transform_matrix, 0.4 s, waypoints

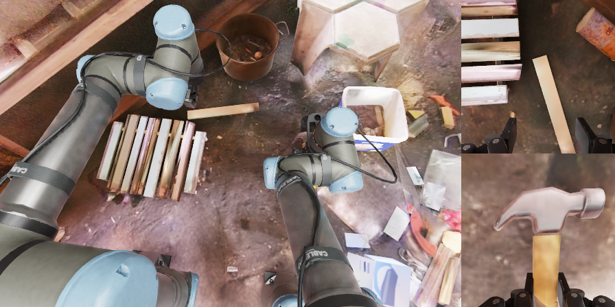R 460 -271 55, 0 0 -100, 21 -98 0, 27. L 586 120 210, 7 7 -100, 100 -6 6, 66. Camera 210 -87 897, 27 10 -96, 14 -99 -7
right matrix: 0.979 0.206 0.003 0.460 0.206 -0.979 -0.002 -0.271 0.002 0.003 -1.000 0.055; gripper: 0.027
left matrix: 0.057 0.996 0.069 0.586 0.996 -0.062 0.071 0.120 0.075 0.065 -0.995 0.210; gripper: 0.066

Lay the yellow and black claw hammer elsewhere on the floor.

right matrix: 0.979 0.206 -0.001 0.460 0.206 -0.979 -0.005 -0.275 -0.002 0.004 -1.000 0.020; gripper: 0.066
left matrix: -0.236 0.972 -0.004 0.627 0.972 0.236 -0.006 0.086 -0.005 -0.006 -1.000 0.116
